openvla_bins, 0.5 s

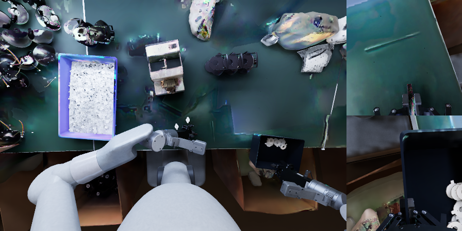R 442 226 675, -40 -22 89, 12 -98 -19, 3. L 85 88 719, 64 2 77, -16 98 10, 8. Camera 734, -1 9 -100

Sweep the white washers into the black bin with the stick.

144 20 122 128 124 159 0 128 127 132 128 128 128 0
